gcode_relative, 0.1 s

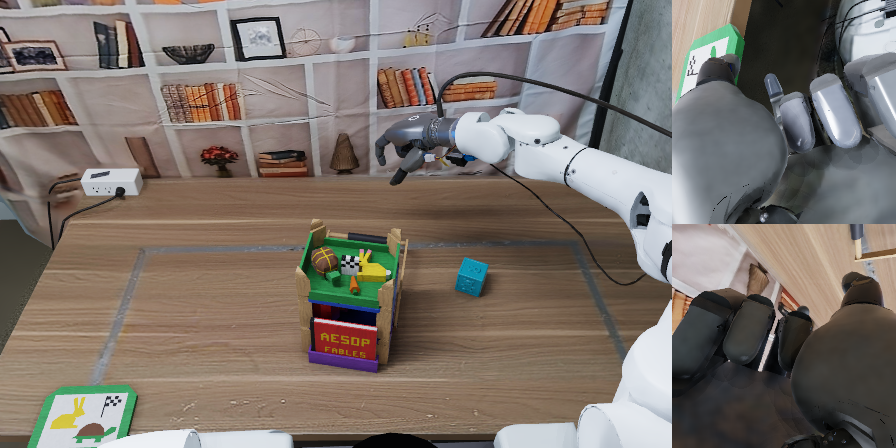R 734 -89 251, 16 13 -98, -94 -29 -19, 44, tips -64 -137 233, -62 -191 232, -28 -136 138, -7 -141 132, 7 -152 120. L 239 473 3, 61 -79 -9, -11 2 -99, 31, tips -65 147 221, -65 187 220, -32 148 126, -15 158 120, 5 162 111. Camera -182 47 963, 73 -2 -68, -4 -100 -1

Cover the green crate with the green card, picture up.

T1 G91 G1 X-1.0 Y-1.0 Z-11.3 A0.3 B0.9 C-1.5 S45.8
T2 G91 G1 X-0.4 Y-0.2 Z0.0 A0.0 B0.0 C0.0 S33.2
